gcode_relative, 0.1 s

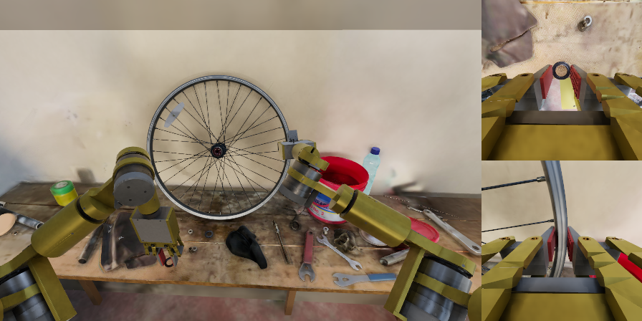R 786 -161 269, 93 -4 -37, 0 -99 11, 16. L 466 210 60, 9 -1 -100, -5 -100 1, 28. Base. Camera 55 -1 641, 86 1 -52, 1 -100 0

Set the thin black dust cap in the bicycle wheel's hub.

T1 G91 G1 X0.0 Y0.0 Z0.0 A0.0 B0.0 C0.0 S10.1
T2 G91 G1 X13.6 Y-6.2 Z2.6 A-0.4 B-2.7 C0.7 S22.9
